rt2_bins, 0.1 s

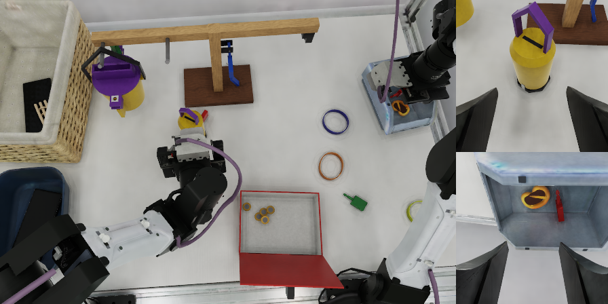R 441 -468 110, 2 0 -100, 98 18 1, 57. L 340 66 88, 96 6 -27, 6 -100 0, 80. Camera 68 -4 811, 33 -1 -94, -7 -100 -1

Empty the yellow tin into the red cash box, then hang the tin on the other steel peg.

0 128 128 129 128 127 128 73 128 128 128 128 128 128 0
